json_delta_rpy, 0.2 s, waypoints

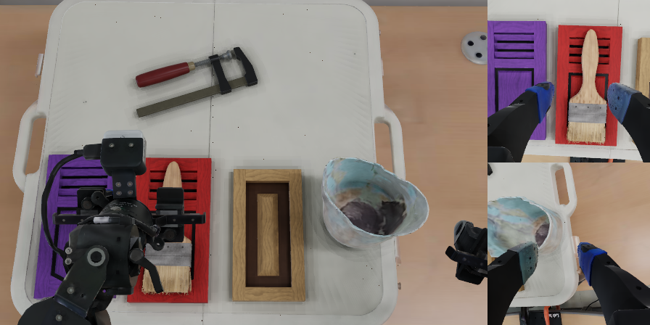R 287 -294 171, 68 18 -71, -15 -92 -37, 34. L 334 97 136, 53 1 -85, 1 -100 -1, 48. Camera 130 -31 832, 34 0 -94, 1 -100 0

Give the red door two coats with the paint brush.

{"right": {"position": {"x": -0.3, "y": -0.3, "z": 0.2}, "rotation": {"roll": -0.1, "pitch": 0.0, "yaw": 0.1}, "grip": 0.37}, "left": {"position": {"x": -0.3, "y": 0.6, "z": -0.5}, "rotation": {"roll": 0.1, "pitch": 0.1, "yaw": 0.0}}}
